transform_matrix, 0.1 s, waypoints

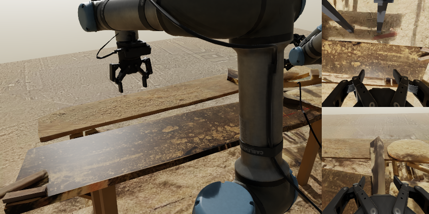R 588 -560 148, 61 2 -79, 3 -100 0, 88. L 551 254 240, -14 0 -99, -2 100 0, 88. Camera -284 599 654, 77 -42 -47, -48 -88 0
right matrix: 0.791 0.034 0.611 0.588 0.029 -0.999 0.017 -0.560 0.611 0.004 -0.792 0.148; gripper: 0.088
left matrix: -0.990 -0.017 -0.142 0.551 -0.016 1.000 -0.002 0.254 0.142 0.000 -0.990 0.240; gripper: 0.088

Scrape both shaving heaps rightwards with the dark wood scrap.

right matrix: 0.830 0.034 0.556 0.574 0.032 -0.999 0.014 -0.560 0.557 0.006 -0.831 0.184
left matrix: -0.990 -0.016 -0.142 0.551 -0.016 1.000 -0.002 0.255 0.142 0.000 -0.990 0.240
